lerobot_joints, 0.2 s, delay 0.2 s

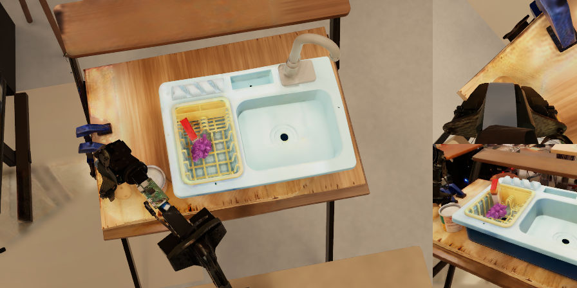R joints 29 28 -6 13 70 -23, 319 218 29, -18 17 -97, 72 -65 -25, 42. Camera 0 51 1253, 30 -5 -95, -16 -99 0
{"j1.pos": 29.5, "j2.pos": 27.8, "j3.pos": -5.8, "j4.pos": 12.9, "j5.pos": 70.4, "j6.pos": -23.4, "grip.pos": 83}

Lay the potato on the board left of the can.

{"j1.pos": 29.8, "j2.pos": 28.2, "j3.pos": -5.3, "j4.pos": 13.5, "j5.pos": 70.0, "j6.pos": -24.5, "grip.pos": 0}
